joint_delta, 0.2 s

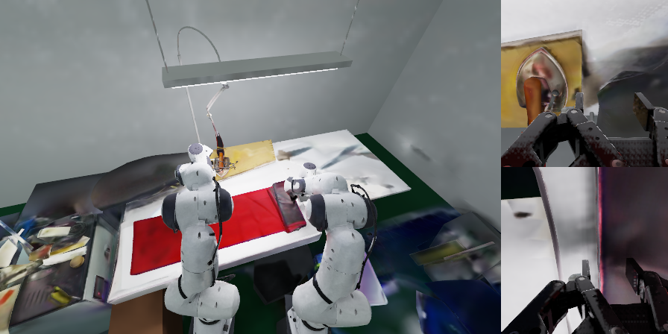R joints -1 29 0 -115 0 144 -20, 603 -235 815, -1 1 -100, -28 96 1, 42. L joints -4 23 18 -110 -11 158 1, 713 391 970, 42 14 -90, -30 95 0, 56. Camera -110 62 1908, 67 2 -74, 4 -100 2

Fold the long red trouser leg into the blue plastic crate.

R501504499504499501501501 L500500500500500500500499
